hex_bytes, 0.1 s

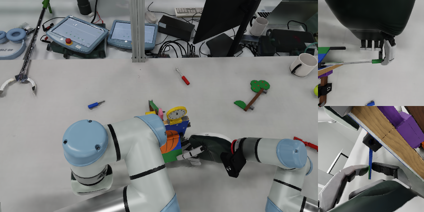R 93 731 238, -88 15 -44, -19 75 64, 4, tips 22 116 198, 29 134 200, 11 102 144, -14 105 142, -31 108 141. L -234 685 212, -43 51 75, 16 86 -49, 14, tips -28 104 208, -30 133 209, -15 98 148, 10 103 143, 26 109 141. Camera 804, 4 85 52, 100 -4 0

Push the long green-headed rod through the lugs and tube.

800800800800800800FF880080080080080080080080080080080080080080080081F8037F9800800800FFF800800800800800800800800800800800800800800800
